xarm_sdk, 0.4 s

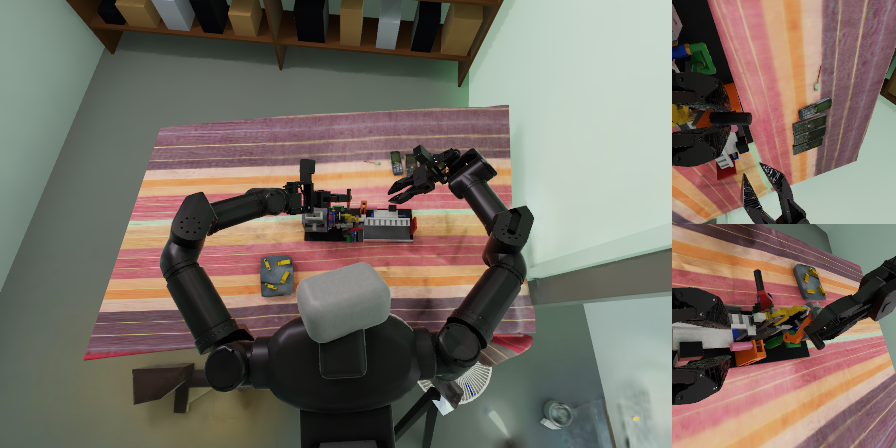R 504 -208 175, -14 73 -67, 95 -9 -29, 31. L 507 -49 185, 26 -73 -64, -36 -68 63, 15. Camera 66 0 1286, 30 0 -96, -5 -100 -2
right.set_servo_cartesian([504.4, -207.9, 174.8, -156.2, -43.3, 67.9])
right.set_gripper_position(284)
left.set_servo_cartesian([507.3, -49.1, 184.5, 135.2, -26.1, -4.4])
left.set_gripper_position(137)

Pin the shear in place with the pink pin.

right.set_servo_cartesian([505.9, -208.5, 165.9, -157.9, -43.0, 69.8])
right.set_gripper_position(294)
left.set_servo_cartesian([507.6, -48.8, 184.4, 135.2, -26.1, -4.4])
left.set_gripper_position(0)
